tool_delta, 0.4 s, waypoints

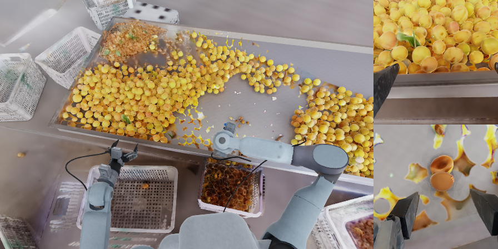R 194 1040 477, 18 91 38, 91 0 -43, 61. L -310 970 459, 19 29 94, 98 2 -20, 101. Camera 1492, -1 87 50, 100 1 0

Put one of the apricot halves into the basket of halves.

R500500515500500500499
